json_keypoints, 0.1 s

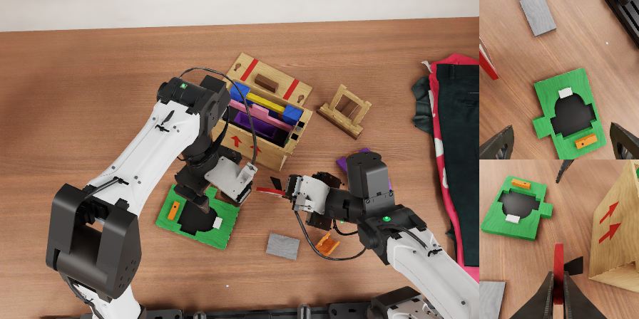R 242 -75 116, 36 73 -58, 93 -29 21, 7. L 244 67 140, -34 -20 -92, -78 61 16, 79. Camera 24 31 896, 36 -1 -93, -4 -100 0
{"right": {"points": [198.6, -162.4, 186.0, 228.8, -70.8, 113.2, 254.4, -78.8, 119.0]}, "left": {"points": [285.6, 91.7, 250.3, 205.7, 97.5, 148.1, 283.2, 37.3, 132.3]}}

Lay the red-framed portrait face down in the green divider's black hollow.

{"right": {"points": [185.3, -151.5, 167.8, 216.2, -57.5, 99.2, 234.8, -60.8, 106.0]}, "left": {"points": [285.1, 88.3, 247.4, 206.5, 97.9, 144.3, 282.9, 34.9, 128.8]}}
